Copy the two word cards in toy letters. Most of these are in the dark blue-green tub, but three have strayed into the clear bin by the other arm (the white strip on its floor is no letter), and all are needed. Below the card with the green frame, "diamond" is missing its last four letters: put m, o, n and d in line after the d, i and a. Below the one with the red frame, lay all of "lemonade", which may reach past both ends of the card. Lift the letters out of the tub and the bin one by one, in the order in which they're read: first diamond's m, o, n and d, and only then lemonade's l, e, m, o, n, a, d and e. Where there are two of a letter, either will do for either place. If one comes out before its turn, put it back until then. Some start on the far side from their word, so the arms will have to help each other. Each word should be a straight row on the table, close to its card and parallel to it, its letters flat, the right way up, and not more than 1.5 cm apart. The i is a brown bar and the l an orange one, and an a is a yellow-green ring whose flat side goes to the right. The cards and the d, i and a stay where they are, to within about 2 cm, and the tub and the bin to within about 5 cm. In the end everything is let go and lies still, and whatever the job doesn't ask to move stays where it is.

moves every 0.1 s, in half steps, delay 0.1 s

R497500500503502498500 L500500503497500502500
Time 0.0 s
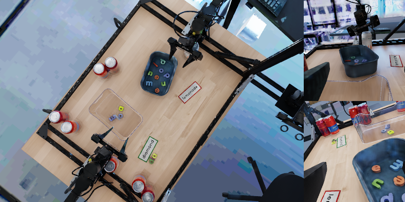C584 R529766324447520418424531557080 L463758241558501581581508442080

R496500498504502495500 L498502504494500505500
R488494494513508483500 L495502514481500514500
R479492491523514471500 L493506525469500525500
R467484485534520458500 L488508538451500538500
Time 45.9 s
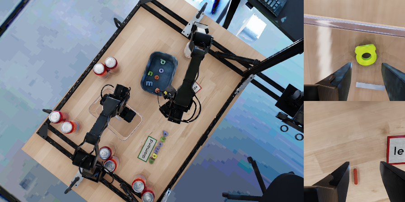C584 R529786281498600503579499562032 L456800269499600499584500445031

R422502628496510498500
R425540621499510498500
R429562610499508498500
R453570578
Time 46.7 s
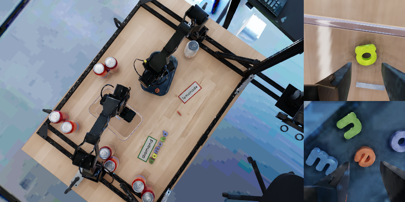C584 R508798315500600499585500553032 L455800269499600499584500445031

R500504500
hold
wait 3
R499504498502498499500
R500506497
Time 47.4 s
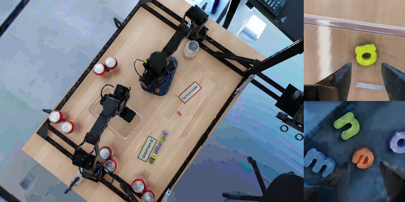C584 R508799315501600500584499554032 L455800269499600499584500445031

R500508497
R499510498501498502500
R500510500
R500510500
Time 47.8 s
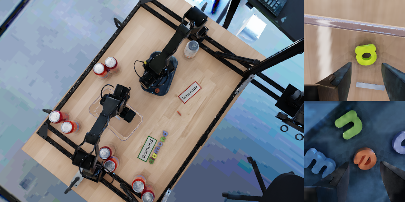C584 R508800314501600500584499555032 L455800269499600499584500445031

R501512502
R500510500
R500510500
R501510502
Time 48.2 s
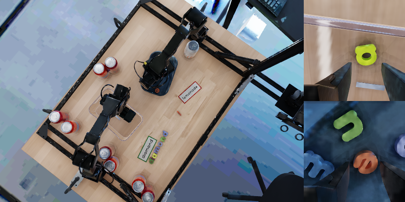C584 R508803314501600501583499555032 L455800269499600499584500445031

R500508500
R501508502
R501508502
R500500500
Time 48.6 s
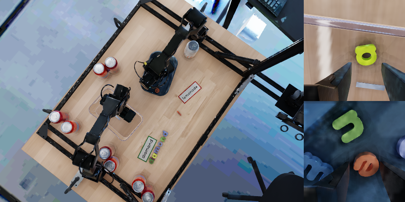C584 R508804314500600500583500555032 L455800269499600499584500445031

R500500500
hold
hold
R501502502500500500484
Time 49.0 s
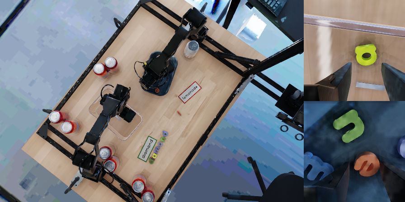C584 R508804314500600500583499555032 L455800269499600499584500445031

R501502502500500500484
R501502502500500500489
R501502502500500500492
R503502500500500500492
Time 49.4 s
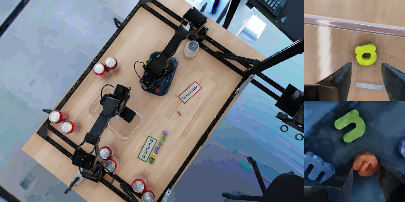C584 R508804314500600500583500555025 L455800269499600499584500445031

R502502503502500499492
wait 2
R504488495500494500490
R507472490500488500490
R524430472501458502490
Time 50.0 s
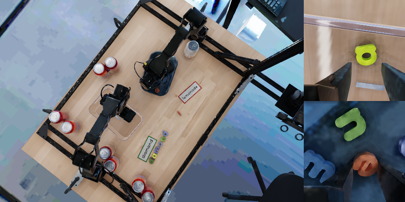C584 R508803314500600500582500557025 L455800269499600499584500445031

R540394456501430502490
R554404439501402502490
R562434428503388500490
R564470422501382502490
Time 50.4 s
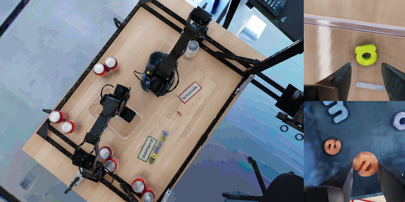C584 R516786304500600501542499591025 L455800269499600499584500445031

R565490423502380503490
R565512423502382503490
R563524420502380503490
R561542421502380503490
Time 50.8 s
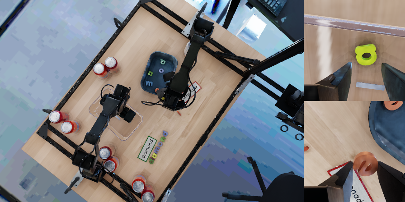C584 R526785290500600501471499596025 L455800269499600499584500445031

R563558420501382502490
R558562426500394503490
R551560434500404503490
R533546457500436503490
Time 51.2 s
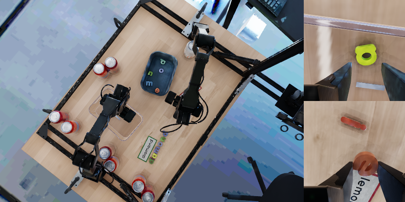C584 R539797273500600501408499538025 L455800269499600499584500445031

R520536473498462501490
R502522486500486500490
R493516490
R493504493500500500514
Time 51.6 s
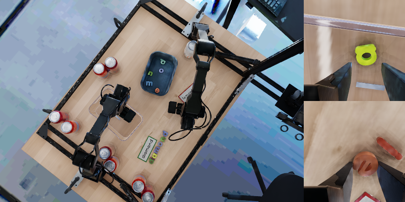C584 R542804267500600500401500515025 L455800269499600499584500445031

R494502495498502501509
R498500497500500500506
hold
hold
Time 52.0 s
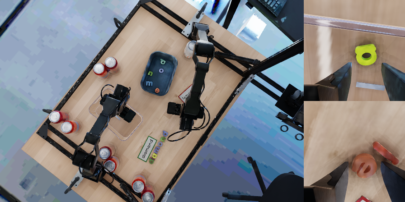C584 R541805267500600500401500515034 L455800269499600499584500445031

hold
hold
R498488501 L495490489
R500476500 L489480478
R493434510500508500500 L487480472
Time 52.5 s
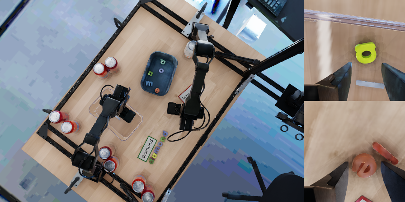C584 R541804266500600501401500515033 L455799268499600500584501445031

R486396518498516501500 L486486471
R456394542498544501500 L491494484
R431414562498568501500 L496498495
R405456584498592501500
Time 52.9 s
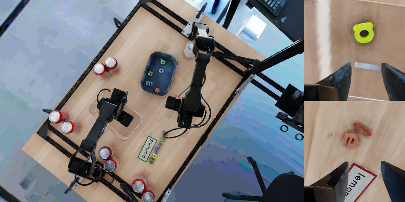C584 R536786272499600501406499534033 L453796264499600499584500445031

R395486593498602501500
R390520597497608502500
R390536597495608504500
R400558587495598504500
